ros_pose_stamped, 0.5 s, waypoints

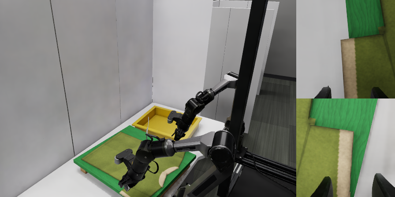R 220 -63 153, 36 -1 -93, 19 -98 8, 29. L 217 337 152, 36 -1 -93, -17 -98 -6, 29. Camera -238 874 866, 51 -74 -43, -82 -57 0
right_pose: {position: {x: 0.2205, y: -0.0626, z: 0.1531}, orientation: {x: 0.978, y: 0.100, z: 0.183, w: 0.023}}
right_gripper: {position: 0.0291}
left_pose: {position: {x: 0.2167, y: 0.3368, z: 0.1524}, orientation: {x: -0.979, y: 0.090, z: -0.183, w: 0.014}}
left_gripper: {position: 0.0294}

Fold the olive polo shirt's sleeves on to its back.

right_pose: {position: {x: 0.2304, y: -0.0582, z: 0.1081}, orientation: {x: 0.980, y: 0.066, z: 0.185, w: 0.028}}
right_gripper: {position: 0.0296}
left_pose: {position: {x: 0.2374, y: 0.3398, z: 0.1012}, orientation: {x: -0.979, y: 0.091, z: -0.182, w: 0.015}}
left_gripper: {position: 0.0304}
